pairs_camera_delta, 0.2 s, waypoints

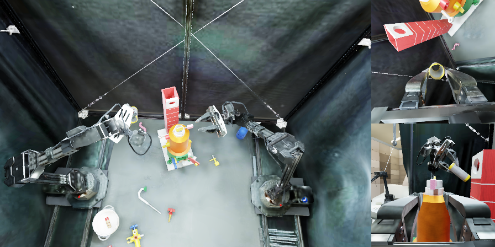R 61 8 1019, -86 16 -48, -36 -85 37, 31. L -216 -26 936, 26 -20 94, -48 82 31, 36. Camera 1226, 4 -44 -90

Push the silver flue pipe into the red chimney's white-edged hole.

R: rotation rx=-0.1 ry=+0.0 rz=+0.0 grip=+1 | L: position x=+30 y=+8 z=-15 rotation rx=+8.8 ry=-1.0 rz=+0.1 grip=-36
